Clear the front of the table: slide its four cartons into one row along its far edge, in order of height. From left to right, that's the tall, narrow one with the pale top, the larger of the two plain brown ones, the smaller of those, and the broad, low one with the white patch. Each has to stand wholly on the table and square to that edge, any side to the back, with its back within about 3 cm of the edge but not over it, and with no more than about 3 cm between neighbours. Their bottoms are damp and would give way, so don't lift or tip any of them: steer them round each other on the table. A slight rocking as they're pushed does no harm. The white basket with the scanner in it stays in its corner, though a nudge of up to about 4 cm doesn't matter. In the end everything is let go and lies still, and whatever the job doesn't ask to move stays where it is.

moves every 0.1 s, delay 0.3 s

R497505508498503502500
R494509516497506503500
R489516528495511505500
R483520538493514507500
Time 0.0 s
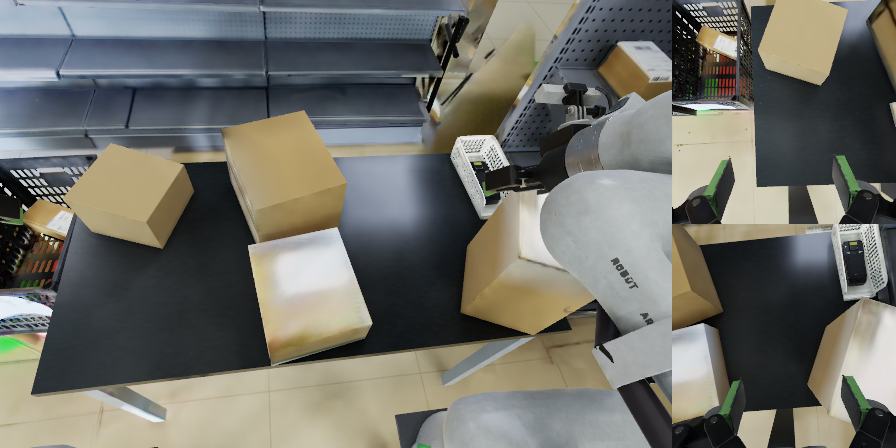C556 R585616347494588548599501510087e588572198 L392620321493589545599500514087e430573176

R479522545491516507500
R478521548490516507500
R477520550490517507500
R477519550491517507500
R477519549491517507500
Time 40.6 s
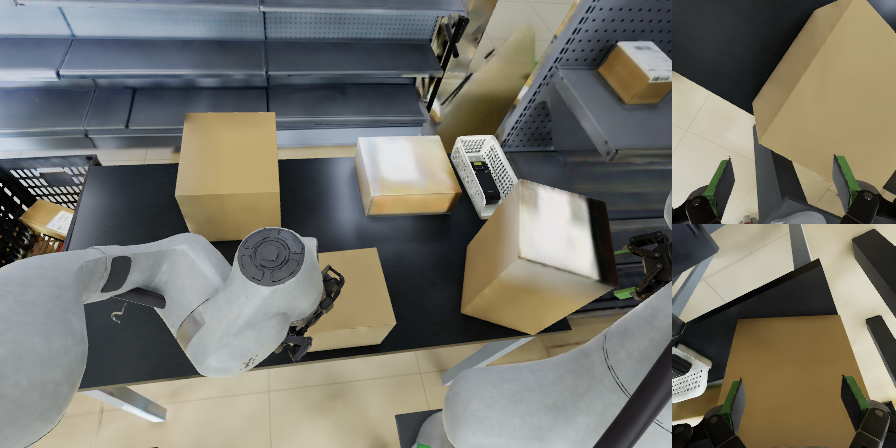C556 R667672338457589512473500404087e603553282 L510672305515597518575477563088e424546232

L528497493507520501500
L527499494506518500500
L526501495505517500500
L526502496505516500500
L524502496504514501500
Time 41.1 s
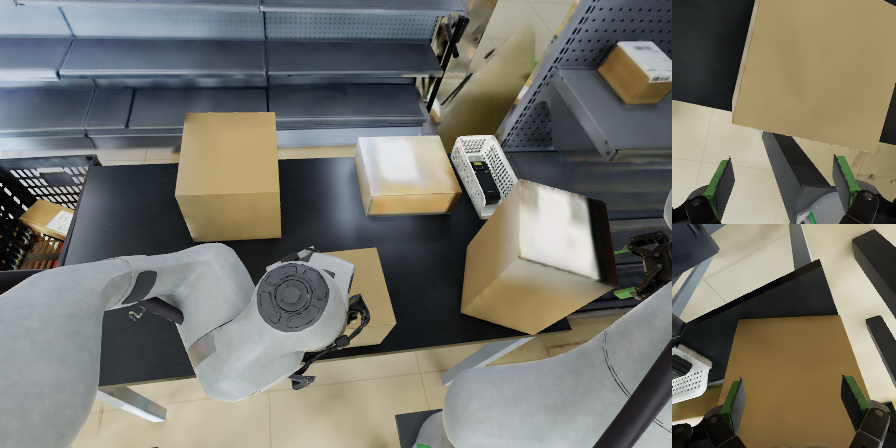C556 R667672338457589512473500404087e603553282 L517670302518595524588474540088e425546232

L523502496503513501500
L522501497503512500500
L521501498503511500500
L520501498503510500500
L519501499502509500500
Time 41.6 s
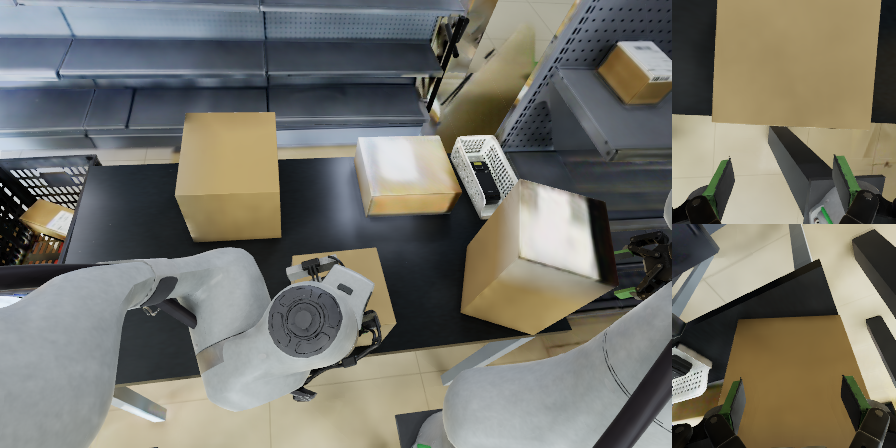C556 R667672338457589512473500404087e603553282 L522671300520594527593474524088e426546233

L517501501501507500500
L514501503500505499500
L512501504500504499500
L511500504500503499500
L510500504
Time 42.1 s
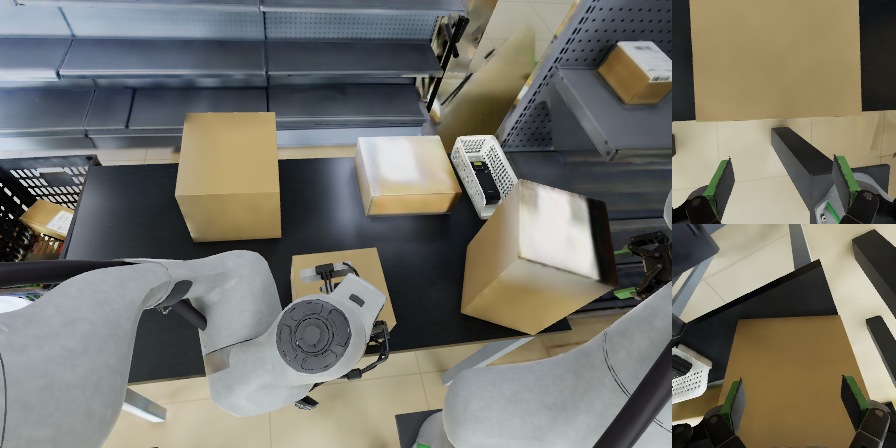C556 R667672338457589512473500404087e603553282 L524671298521594528595474516088e427547234

L510500504
L509501504
L507501503
L504501501
hold
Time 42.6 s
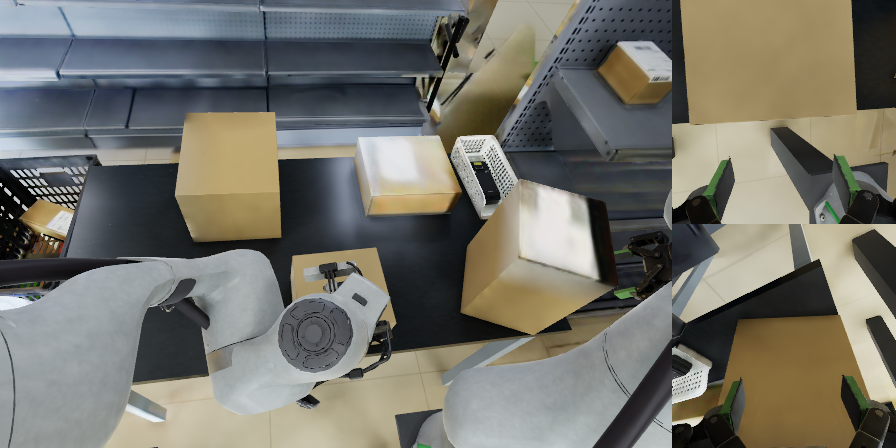C556 R667672338457589512473500404087e603553282 L526671299522593528595473513088e428547235

hold
hold
L498499500
L498499500
L498499500
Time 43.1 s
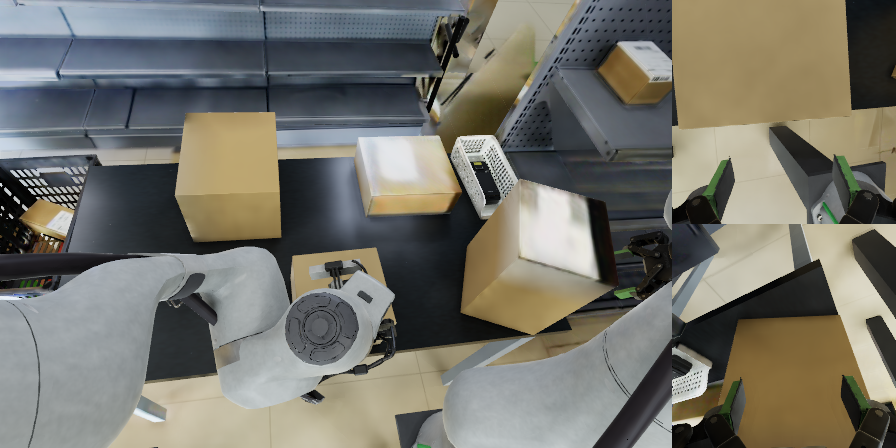C556 R667672338457589512473500404087e603553282 L528671299522593527595473513088e430547237

L498499500
L498499500
L498499500
L498499500
L498509500
L498520500
L498533499
L500545497
L502552496496498500500
L504554496495498499500
L506547498495498499500
L509540502496498499500
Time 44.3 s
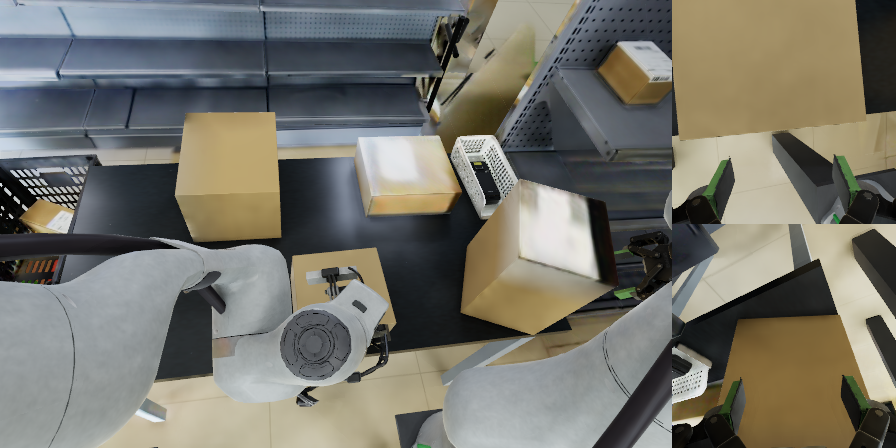C556 R667672338456589512473500404087e603553282 L525682300522593531596474511088e434548244

L509526510497498499500
L508516515497498499500
L507507522
L504502527
L501501536499501500500
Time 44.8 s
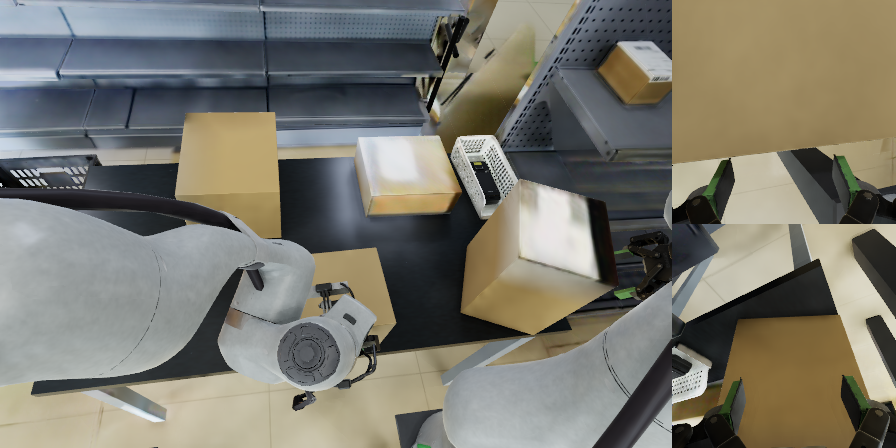C556 R667672338456589512473500404087e603553282 L525693301522593528596474513088e438551256

L499502543499502500500
L498504549
L498505552
L499507553497500499500
L501507552497500499500
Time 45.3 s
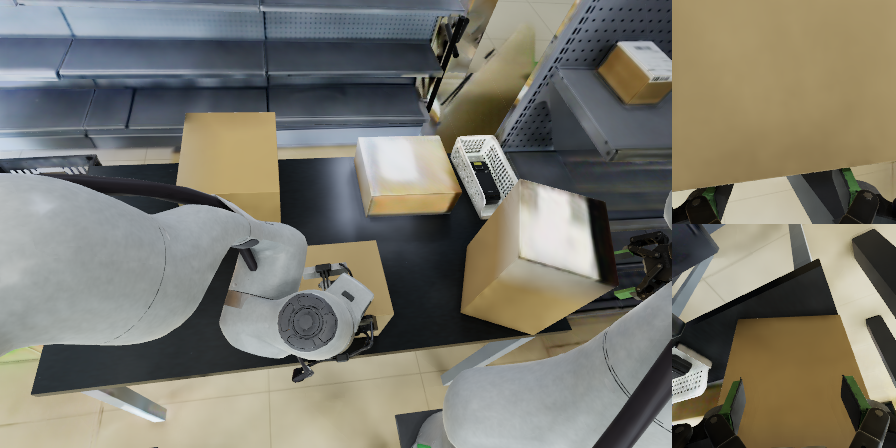C556 R667672338456589512473500404087e603553282 L523691313522593529596474510088e438553261

L502507552497499499500
L504507551497499499500
L506507550497498499500
L506507549497498500500
L505507550497497500500
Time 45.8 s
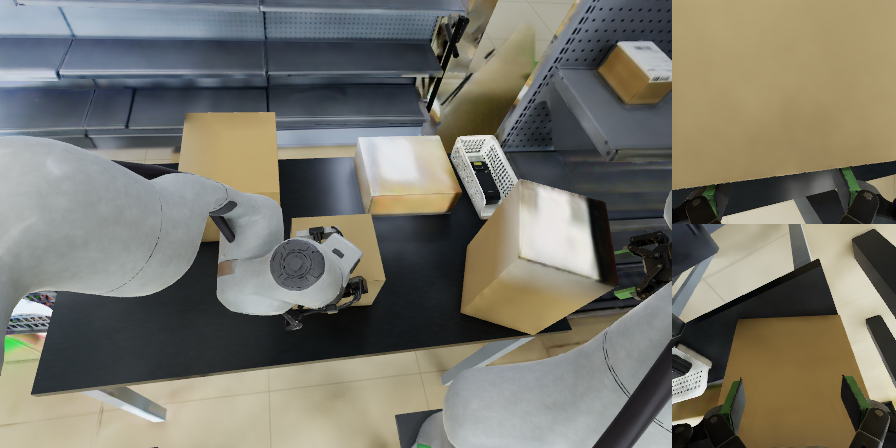C556 R667672338456589512473500404087e603553282 L520691332523593529596474510088e437556269

L505507550497497500500
L504507550497498500500
L503507550497498500500
L502507550497499500500
L502507550497499500500
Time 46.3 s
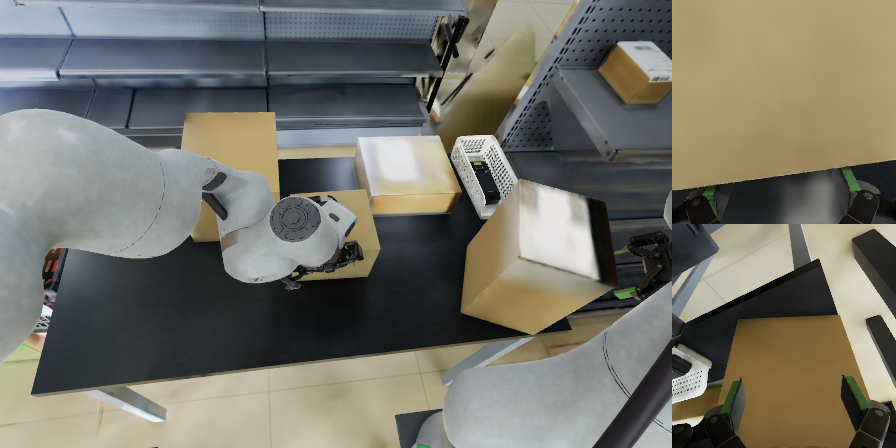C556 R667672338456589512473500404087e603553282 L518691352523593530596473511088e435561279

L503508550496499500500
L503508550496499500500
L504508550496499500500
L505508550496500499500
L506508549496499499500
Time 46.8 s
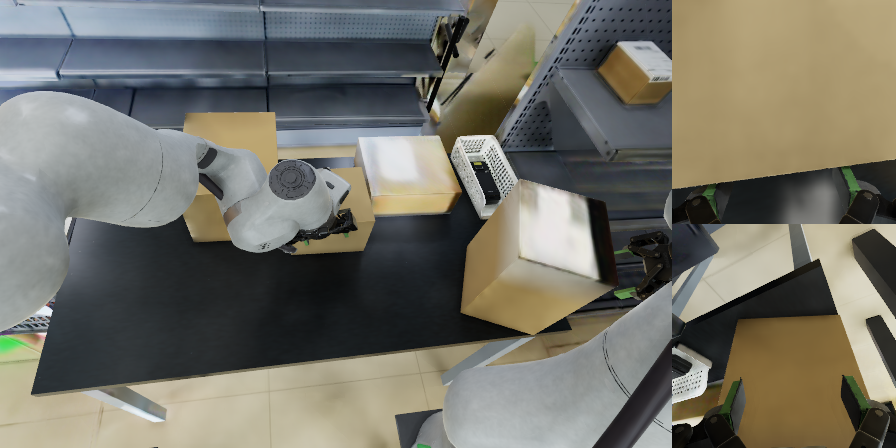C556 R667672338457589512473500404087e603553282 L515691370522593530596474511088e433567287

L506509545496499499500
L507509535496499499500
L508509529496499498500
L509509523496499498500
L508508519496499499500
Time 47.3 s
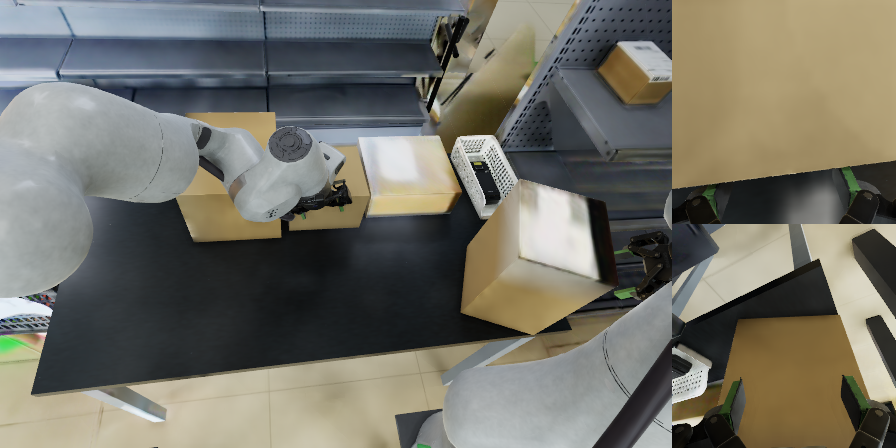C556 R667672338457589512473500404087e603553282 L513691386521593531596475512088e432573294

L508508516496499499500
L507508513496499499500
L508507508496499499500
L507508507496499499500
L507508507496499499500
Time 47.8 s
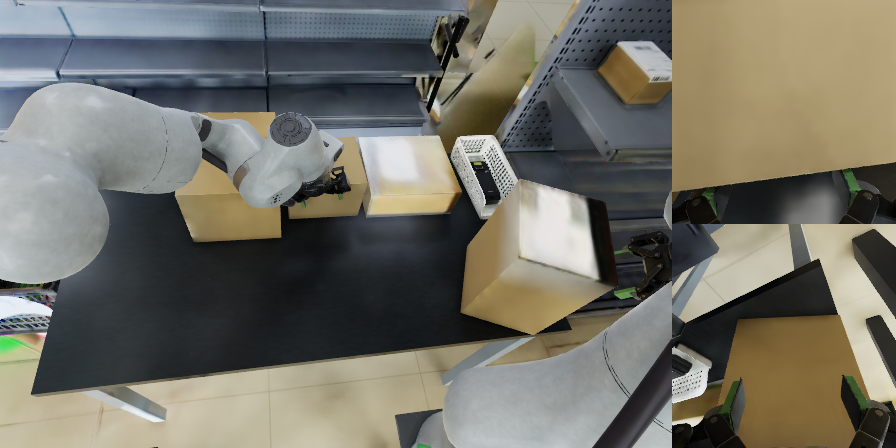C556 R667672338457589512473500404087e603553282 L513692394521593531596474513088e431577298

L507508508496499499500
L507508509496500499500
L507508506496500499500
L507508504496500499500
L507508501496500499500
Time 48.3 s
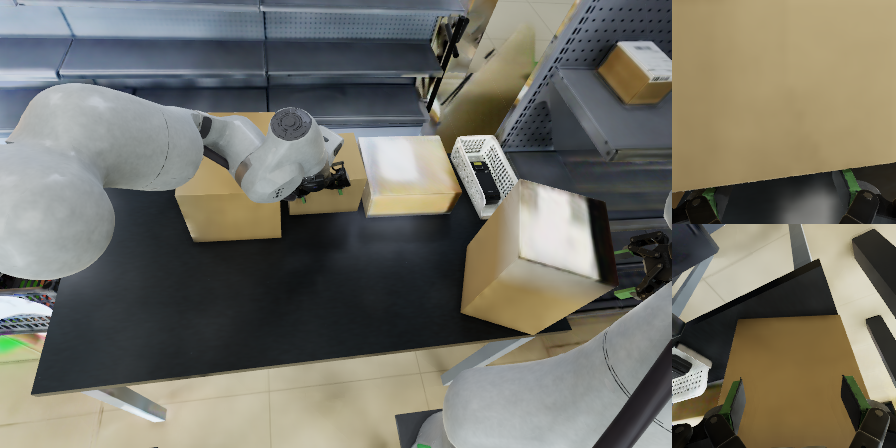C556 R667672338456589512473500404087e603553282 L513692397521593531596474514088e432579299

L507507499496500499500
L507507498496500499500
L507507498496500499500
L507506498497500499500
L506505498
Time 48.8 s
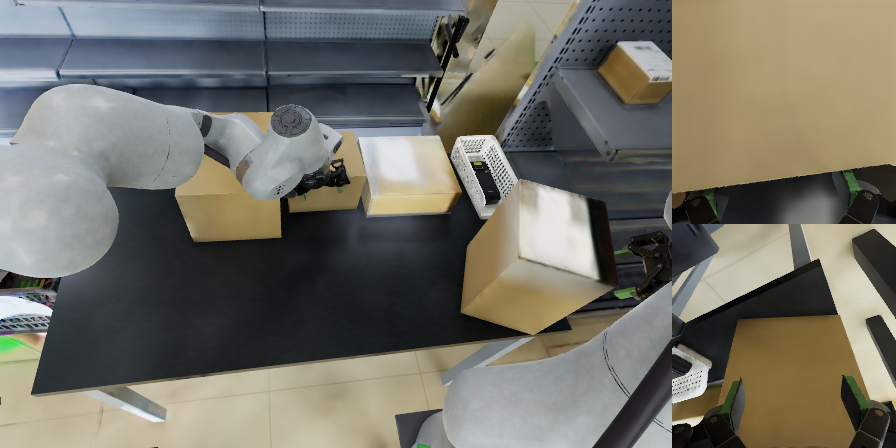C556 R667672338456589512473500404087e603553282 L513692398521593530596474514088e432580300

L505503498
L503501498
hold
L499498499
L498498500
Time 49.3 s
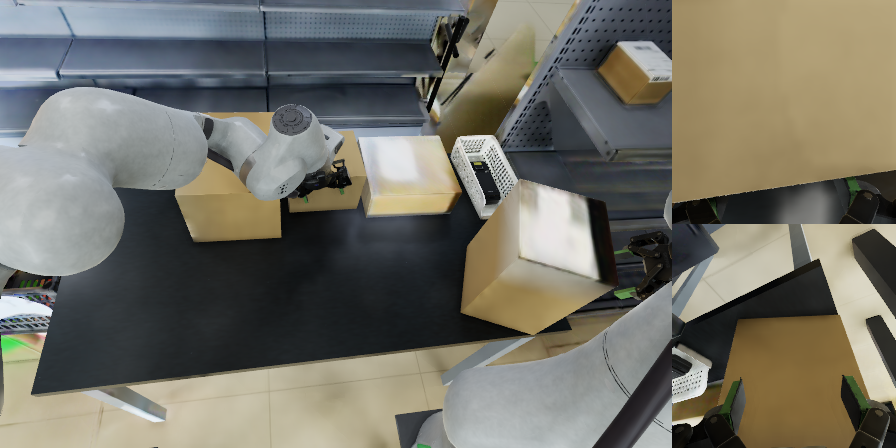C556 R667672338456589512473500404087e603553282 L515694398522593528595473515088e432582301

L497499500
L497499500
L497499500
L497499500
L497499500
L497499499
L498499499
L498499499
L499498499
L499498499
R493508501 L500496491
R486517503 L501494484
R476526506 L502486480499497500500
R468534509 L503477478498494500500
R464534511 L503466478497487498500
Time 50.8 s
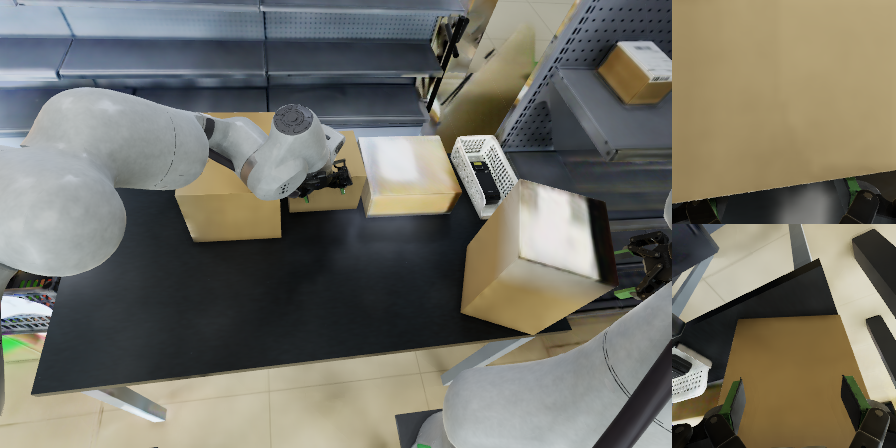C556 R665673338456589511473499404087e603553283 L515694397522594528595473514088e433580300

R463531512 L501458477495482498500
R464523512 L497454476494478497500
R466515513501500498500 L493452476493477496500
R464508516501498499500 L487454477493476496500
R460502520502496499500 L482456478493475495500
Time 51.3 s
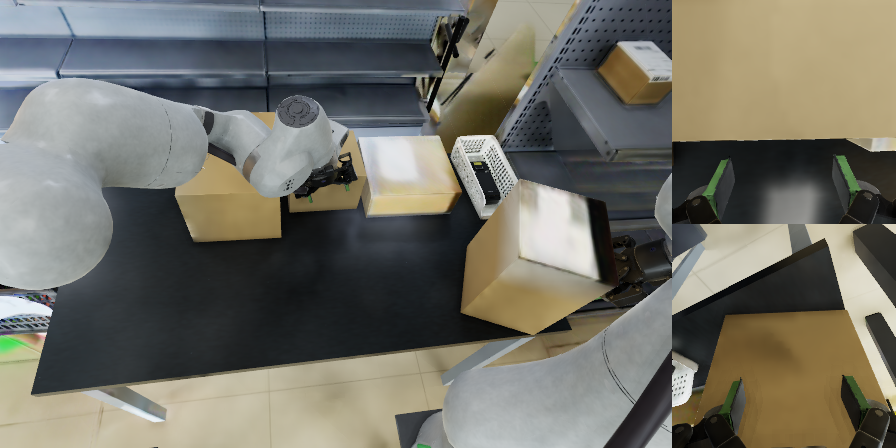C556 R654683341455589510475498403087e601553284 L517681392521594527591471531088e433573293

R455499523502495498500 L475460480493475494500
R450498524502494498500 L469463481494475494500
R446497523502493499500 L462468483494476494500
R444497520501492499500 L458471485495476493500
R444498517501492499500 L455475485495477493500
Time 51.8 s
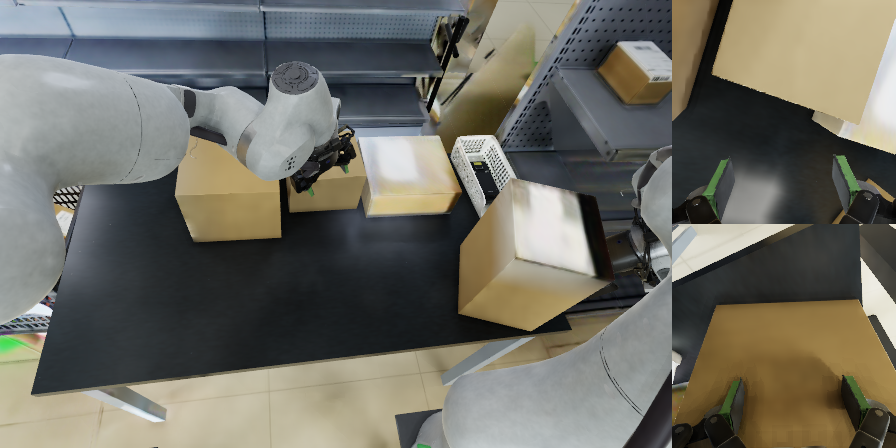C556 R643685347454589506483498401087e599553285 L512665387521595525577468555088e431563283

R445498515501492499500 L453478486495478493500
R445498513501492498500 L452481486496478493500
R445498511500492498500 L452483487496479493500
R445498508500493498500 L452484486497479493500
R444498505500494498500 L452485487497480493500
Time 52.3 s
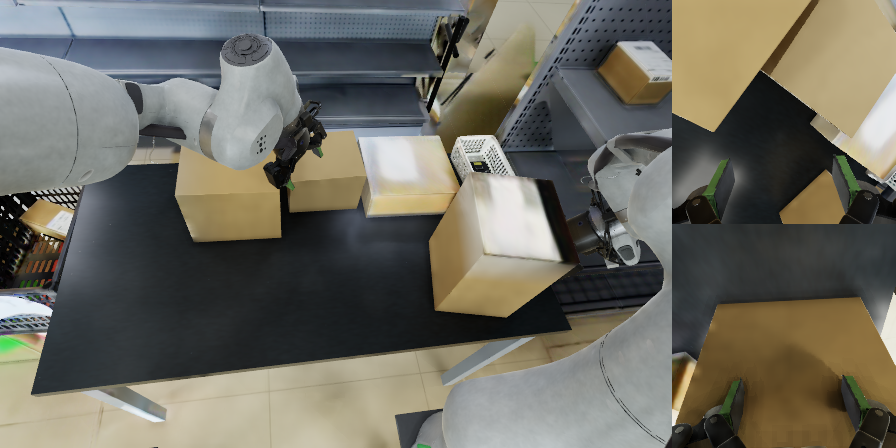C556 R625685355453588501497499400087e595552284 L497655384524594524556466576088e427555271

R444499502500495498500 L452487486497481493500
R444499499501496498500 L451488486498482493500
R444498498501496498500 L450488485497482493500
R443498497501497498500 L449489485497482493500
R443498497501497499500 L448488483497482493500
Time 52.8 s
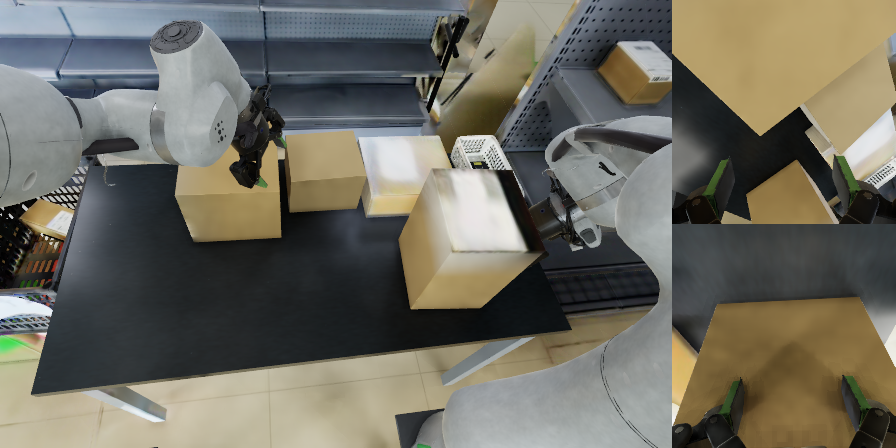C556 R607685359453588495508499400087e591551283 L481650380528592525532466589088e425550259

R442498496501497499500 L449488482496482493500
R442498496501497499500 L450489480495482493500
R442498495501498499500 L450489479495482493500
R442498494501498499500 L451489478495482493500
R443498493502499499500 L452489477495482492500
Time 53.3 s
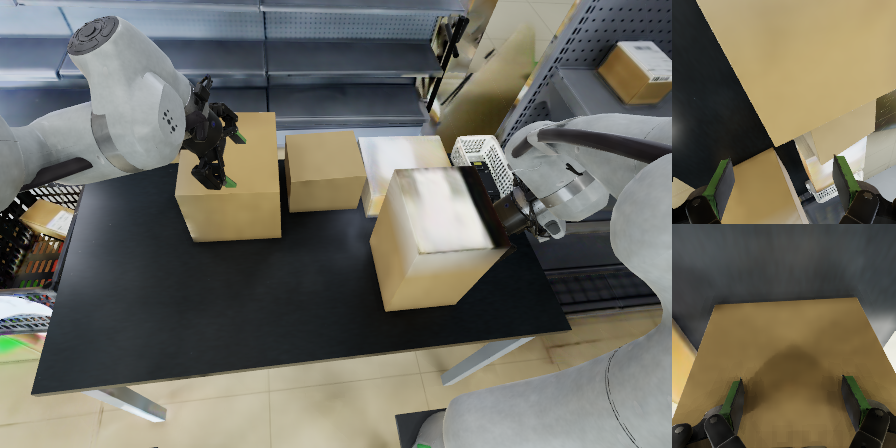C556 R589685360454589491516498401087e587549280 L464645375533590528506468595088e424547247

R444498490 L453490475494481492500
R445498488502501499500 L454490474494481492500
R445498486 L455490472493480491500
R445497485 L456490471492479491500
R445497484501502500500 L456490470491479491500
